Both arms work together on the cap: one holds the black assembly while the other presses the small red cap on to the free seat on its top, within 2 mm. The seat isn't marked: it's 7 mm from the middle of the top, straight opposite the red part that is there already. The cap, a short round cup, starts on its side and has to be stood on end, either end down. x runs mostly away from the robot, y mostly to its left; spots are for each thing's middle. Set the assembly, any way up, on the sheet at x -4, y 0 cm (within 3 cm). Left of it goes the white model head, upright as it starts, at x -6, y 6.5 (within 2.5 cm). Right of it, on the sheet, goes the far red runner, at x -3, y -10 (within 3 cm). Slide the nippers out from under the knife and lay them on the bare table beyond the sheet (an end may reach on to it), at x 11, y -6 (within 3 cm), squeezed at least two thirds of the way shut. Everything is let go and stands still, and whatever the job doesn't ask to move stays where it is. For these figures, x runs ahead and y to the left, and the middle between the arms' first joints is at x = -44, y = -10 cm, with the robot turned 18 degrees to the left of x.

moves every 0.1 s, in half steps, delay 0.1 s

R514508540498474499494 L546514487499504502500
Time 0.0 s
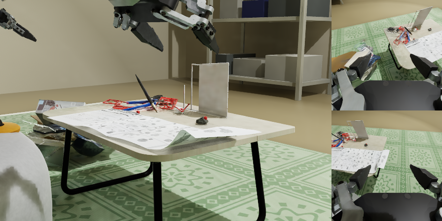C511 R510508396553560560575500433092e386473330 L418507535575561526531502405093e291451461

R529518581496450499494 L592526475500510506500
R539524594496442499490 L613528467500514506500e532558630
R540528592496442501492e702500434 L613528467499514504500e543552635
R540528592494442498489e709486456 L609538468498514506495
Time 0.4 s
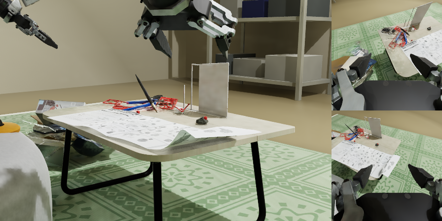C511 R515512412530561574593499463084e412476320 L435513531574564521525503403093e296460478

R536532591494442498492 L608542471498514506495
R534534591496442501489 L607544475498512506494e583528640
R537534589494442500492 L603550478499512508500e592510647
R537536589494442500489 L598560483501514509500
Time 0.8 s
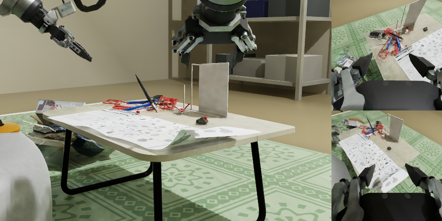C511 R521517432497563578600498506072e452474319 L458521525573567514516503401087e312470504

R537538589494444498493 L597566485499512508500
R534540591494444498489 L588578493500508506500e602532556
R527542595496444501492e631488655 L582584499501506504500
R522546595496444501489e618468664 L544558501
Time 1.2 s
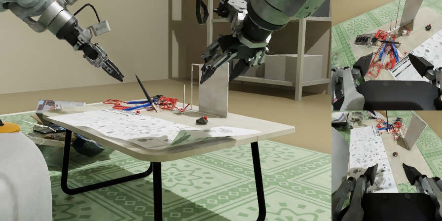C511 R526525451465565567587497549060e483474343 L478534521571570508508503400086e331475520

R517554585494444500493 L511520504
R499572584494462500489 L501502504e506472535
R491590568490478499492 Le507464544
R486560538495490503495e509492576 L497502503
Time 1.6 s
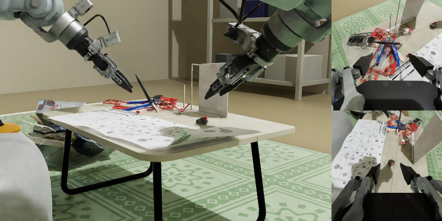C511 R526537471445567550565498576048e502466373 L482538522571570508508503400086e337477523

R499518508 L499504497
R511502491
R505500497
hold
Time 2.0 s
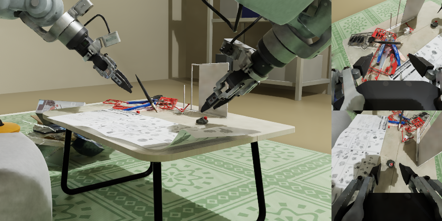C511 R525542473443567547563500577045e503465382 L481539522570571508508503400086e338475525

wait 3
R496506505 L510518503
R491512510 L519536506
R488516511 L518548504500502500500e527502513
R487522508e505492504 L515550505e528496517
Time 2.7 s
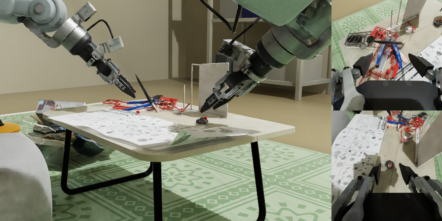C511 R524543475443567548564499577045e502465383 L484543522571570507507503400086e340476525

R487522506e508488502 L505532504501500503483
R494522500 L501512496501500503483
R495520503499500497494 L502500492500502500473
R492520506500500500494 L501498490500502500481e507486517
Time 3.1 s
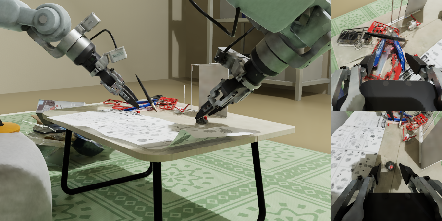C511 R522547477443567547564499577044e503464384 L486548522570571508507504400069e343476527

R491514503500498500460 L500498494500500500460e507486517
R496510499498500499460e504494501 L499498497502500501460
R499504497498500499472e504492499 L499500496500500500460
R500504494498498499476 L499500496500502500460
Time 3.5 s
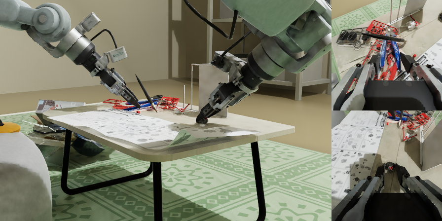C511 R521548478443567548563499577026e503465385 L486548522570571508507504400048e344474529

R500504494498500499476 L501500496500502500460
R499504496498500499476
R499492496 L494492511499500508490
R499480496 L491482520499500516490
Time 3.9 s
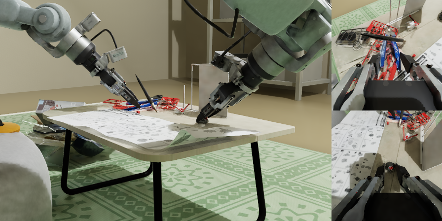C511 R521548478443567547563499577026e503464384 L486548521569572507507504400048e344473530

R504476493 L467476525501500511490
R510474495 L445474520e461434536
R509482497e513476492 L454486506e470438535
R508484496e515474492 L459488497
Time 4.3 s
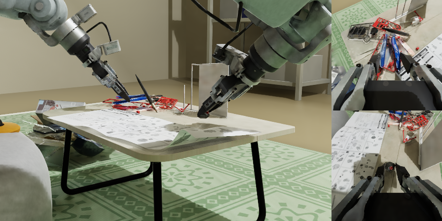C511 R522544477443567547563499578026e504462382 L478545526565576508507504400048e340466534

R509490486 L454488492
R507488490 L449492494
R504492495 L475492494
R503492497 L481492494e492470512
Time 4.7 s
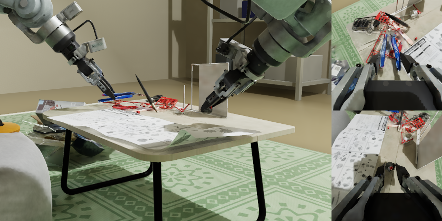C511 R524542475443568547563499578026e506459381 L469543526565576508507504400048e334457537

R503492497e511480497 L478492495e491466514
R505492497e513476498 L477494495
R505498491 L482496492
R502496494 L483498493
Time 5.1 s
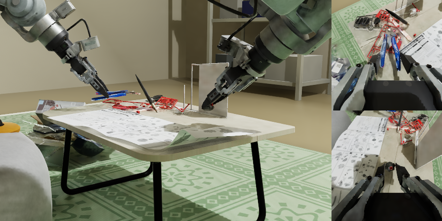C511 R524540475443567547563499578025e508456380 L465542526565576508507504400048e332452538

R503496497 L487498494
R503496499 L489496494
R503496499e508482501 L489496494
R503496499e511480499 L489496494
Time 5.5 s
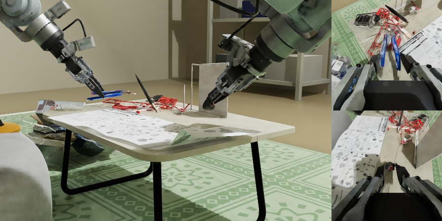C511 R524539475443567547563499578025e508455380 L462542526565576508507504400048e330449539

R505500491 L491496495
R502500494 L495498496
L499498496e505492506
L499498496e505492506
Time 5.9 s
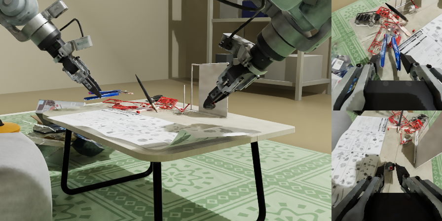C511 R525539474443568547563499578025e509453380 L460542525565576507507504400048e330448539

L501496498
L501498496
L501496496
L501496496
L501498496
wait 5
R494498467500522500490 L522486452500508500490
R486498433500542500490 L540474408498514499490
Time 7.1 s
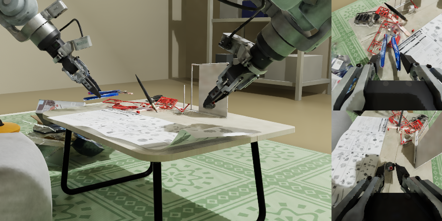C511 R525539474445568549566499575025e508452376 L460542524565576507506504400048e331449539

R461506404499546502490 L567468387496518499490
R439502422503544503490 L578474401498518499490
R431502428503542503490 L591476412499518497490
R433506426501544503490 L593484420498518499490
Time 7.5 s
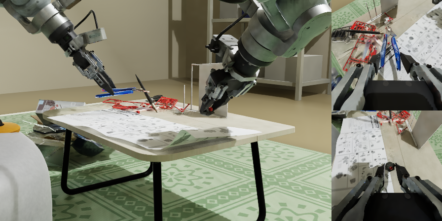C511 R521540457467568566589499546025e501447342 L474537503565576498493503400048e342461538

R433508426499544502490 L600492431498516499490e611544502
R431508426499544502490 L602496436498516499490e627514515
R428510423501536503490e443448423 L604504443500516500490
R423514419501528504490e450448440 L607510448502516501490
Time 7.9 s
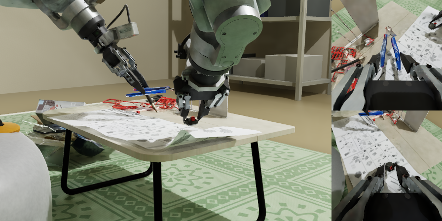C511 R512542441492567573599498513025e489438320 L495535487565575488480501402048e365469537

R454506454499514502490 L608520451501516503490e632492496
R478500489 L610524459501516503490e628486488
R497498503 L600548469502510501490
L591568477502504501490
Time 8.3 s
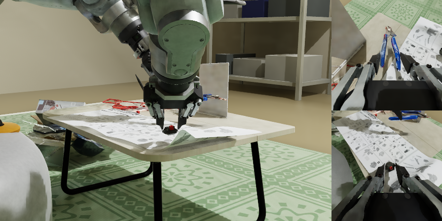C511 R504543433498567574600499503025e484432313 L517538474563575480468501405048e390469535

L547562492
L516534509e532476506
L502522513e520468517
L499518508
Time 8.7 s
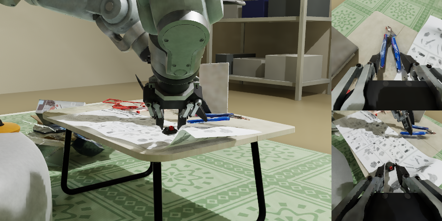C511 R504543433498568574600499504025e484432313 L526547471562576479467500405048e401469531

L498514506500500500519
L499506502500500500519e505492504
L499502502499500502516e505492504
L501502504499500502506
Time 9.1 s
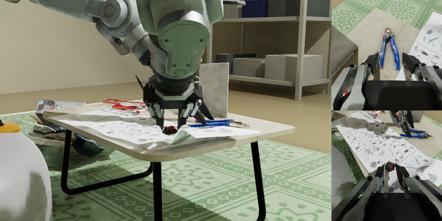C511 R504543433498567574600499504025e484432313 L526549472562576479467501406062e403467532

L501502504
hold
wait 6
L496476501
L491454503
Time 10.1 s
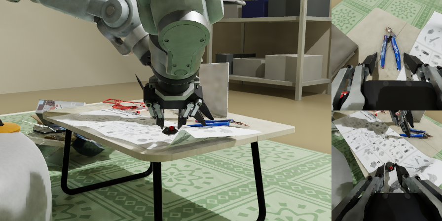C511 R504543433498567574600499504025e484432313 L526548472561576479467500406065e403465534

L474430515506524502500
L456426526511548506500e505378569
L458430560515552505500e510354566
L457442568517554507500
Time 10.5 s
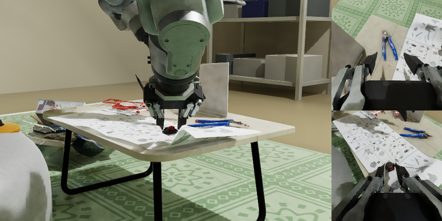C511 R504543433498567574600499504025e484432313 L519535476553579469447502415065e402451542

L457460581516554509500
L465464592517552507500
L468474601517550507500
L472478600516552509500
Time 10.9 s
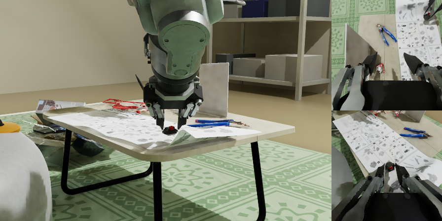C511 R504543433498567574600499504025e484432313 L510526491533585459417506445065e405429548

L477488604516552509500
L481492607517550507500
L482502610517550507500
L484506608516550509500e551510470
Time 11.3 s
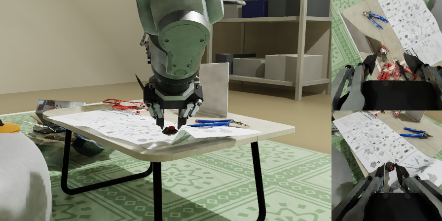C511 R504543433498567574600499504025e484432313 L503523510510591459401504484065e413421544

L491522606516550509500e564524457
L498534600515550507500
L509568578513534506500
L522594557509520505500
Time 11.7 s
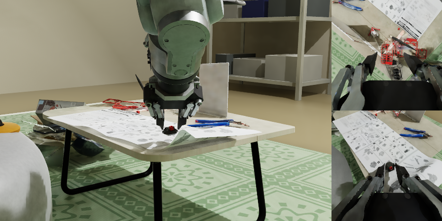C511 R504543433498567574600499504025e484432313 L501528528491594468403498523065e426425535

L511566531505508504500
L502520520
L500496519
L499500504
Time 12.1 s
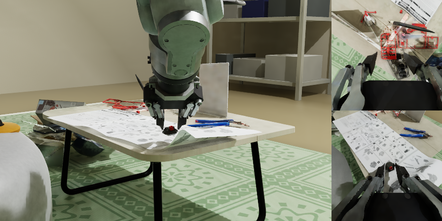C511 R504543433498567574600499504025e484432313 L503538534487595472404496529065e435435524

hold
hold
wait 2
L501514498500496500495
L503526497500492500495
